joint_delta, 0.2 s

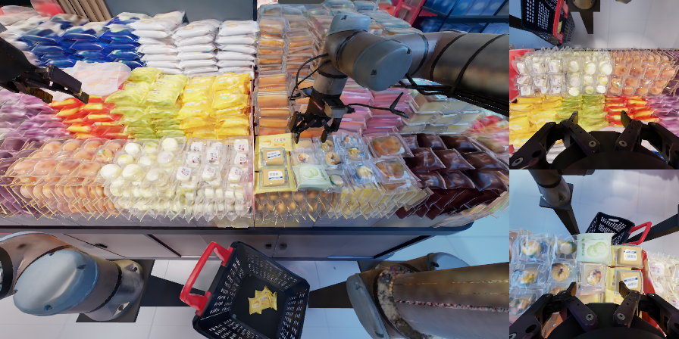R joints 102 -93 105 -97 -86 6, 398 -179 407, -8 6 -100, -11 99 7, 88. L joints 71 -126 113 -102 -81 -16, 374 479 569, 46 1 -89, 0 100 1, 88. Camera -44 1 813, 62 1 -79, 1 -100 0

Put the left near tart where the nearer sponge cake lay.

done
